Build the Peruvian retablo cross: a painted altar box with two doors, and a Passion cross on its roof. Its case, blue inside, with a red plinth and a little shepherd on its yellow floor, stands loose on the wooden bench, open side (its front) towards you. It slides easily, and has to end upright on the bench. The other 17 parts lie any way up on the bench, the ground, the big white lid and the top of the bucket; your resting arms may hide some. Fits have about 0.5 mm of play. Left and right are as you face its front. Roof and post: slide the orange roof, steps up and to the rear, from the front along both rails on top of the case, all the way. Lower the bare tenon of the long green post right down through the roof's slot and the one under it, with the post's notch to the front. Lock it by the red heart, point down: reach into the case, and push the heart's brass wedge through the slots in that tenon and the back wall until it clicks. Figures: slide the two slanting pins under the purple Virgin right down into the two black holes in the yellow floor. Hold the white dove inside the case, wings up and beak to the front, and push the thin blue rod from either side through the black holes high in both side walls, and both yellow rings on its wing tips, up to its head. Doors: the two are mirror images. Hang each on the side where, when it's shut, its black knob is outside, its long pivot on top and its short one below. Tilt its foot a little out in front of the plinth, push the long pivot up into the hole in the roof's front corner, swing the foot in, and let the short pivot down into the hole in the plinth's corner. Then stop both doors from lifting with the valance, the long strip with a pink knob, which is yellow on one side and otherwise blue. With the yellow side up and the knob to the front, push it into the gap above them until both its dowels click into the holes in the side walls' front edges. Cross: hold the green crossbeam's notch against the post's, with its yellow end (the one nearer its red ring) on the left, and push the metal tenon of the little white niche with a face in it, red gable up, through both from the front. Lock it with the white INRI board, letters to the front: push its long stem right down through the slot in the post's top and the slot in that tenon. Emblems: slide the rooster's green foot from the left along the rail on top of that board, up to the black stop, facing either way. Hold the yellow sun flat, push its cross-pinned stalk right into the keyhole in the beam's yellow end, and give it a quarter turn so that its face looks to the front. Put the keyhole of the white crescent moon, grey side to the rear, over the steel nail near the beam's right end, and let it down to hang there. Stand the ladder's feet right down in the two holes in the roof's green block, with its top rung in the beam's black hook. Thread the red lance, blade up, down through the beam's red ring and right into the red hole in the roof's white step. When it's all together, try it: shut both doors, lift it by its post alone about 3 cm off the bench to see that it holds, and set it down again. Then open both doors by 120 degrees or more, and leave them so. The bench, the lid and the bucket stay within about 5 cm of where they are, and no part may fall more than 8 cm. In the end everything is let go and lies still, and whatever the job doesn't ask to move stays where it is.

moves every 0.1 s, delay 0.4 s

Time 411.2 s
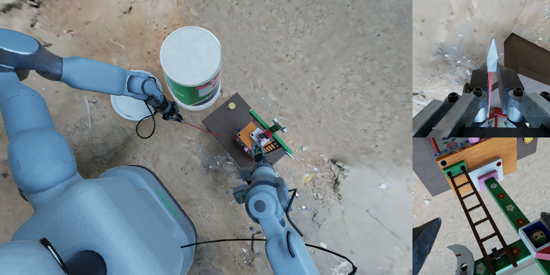C582 R550697266523581554453461579100e563610144 L469751304547585477533507594009e368628320

R498497499503502504500 L517462508500491498491
R498498500502501503500 L512474505500495498491
R498499499502502504500 L510475504501493499491
R498497500503502504500 L509468504500489500491
R499497499503502504500 L513461503500489499491
